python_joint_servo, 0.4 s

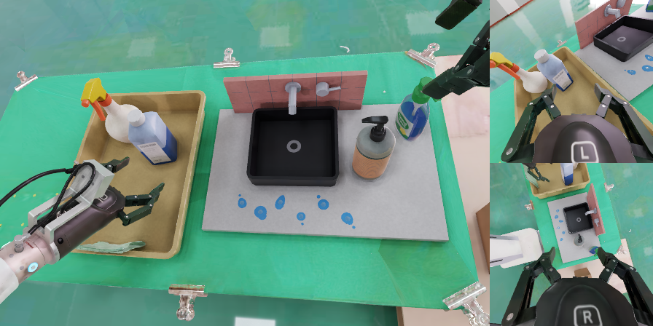R joints 135 -51 -100 70 -59 -80 43, 435 -124 377, 11 42 -90, 97 -24 1, 95. L joints -5 36 22 -73 -2 21 66, 403 350 112, 78 -26 -57, -48 -84 -27, 87. Camera 142 -2 700, 43 22 -88, 11 -98 -19
right.servo_j([2.359, -0.888, -1.738, 1.217, -1.038, -1.400, 0.754])
right.gripper.move(0.095)
left.servo_j([-0.091, 0.622, 0.389, -1.272, -0.027, 0.371, 1.158])
left.gripper.move(0.087)

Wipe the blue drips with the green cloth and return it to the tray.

right.gripper.move(0.096)
left.servo_j([-0.826, 0.293, 1.150, -1.176, 0.437, 0.573, 0.466])
left.gripper.move(0.088)
